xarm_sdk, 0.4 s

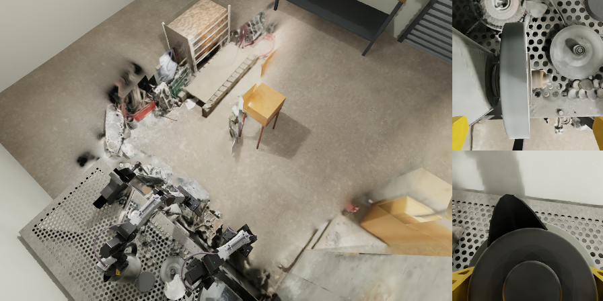R 510 -194 349, 81 13 -57, 16 -99 1, 74. L 273 170 312, 47 -2 -88, -3 -100 0, 94. Camera 78 199 1639, -31 -25 -92, -63 78 0
right.set_servo_cartesian([510.3, -194.3, 348.7, 179.4, -55.2, 10.0])
right.set_gripper_position(667)
left.set_servo_cartesian([272.6, 170.1, 312.5, 180.0, -28.0, -2.0])
left.set_gripper_position(850)

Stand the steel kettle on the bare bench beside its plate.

right.set_servo_cartesian([535.2, -257.4, 327.2, 180.1, -52.3, 0.7])
right.set_gripper_position(303)
left.set_servo_cartesian([272.6, 170.2, 312.6, 180.0, -28.0, -2.0])
